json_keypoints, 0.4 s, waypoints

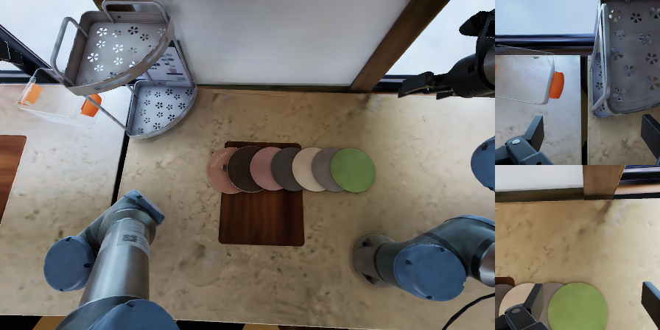R 398 -397 299, 33 4 -94, -1 -100 -5, 88. L 371 468 429, 46 1 -89, 1 -100 -1, 88. Camera 79 0 758, 29 1 -96, 2 -100 -1
{"right": {"points": [357.5, -401.8, 412.1, 398.0, -342.9, 301.8, 397.3, -450.3, 296.6]}, "left": {"points": [315.1, 467.0, 535.7, 371.2, 414.6, 428.9, 370.0, 522.2, 429.7]}}

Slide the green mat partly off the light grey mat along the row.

{"right": {"points": [314.2, -468.1, 537.3, 373.1, -415.4, 432.2, 371.3, -523.0, 432.3]}}
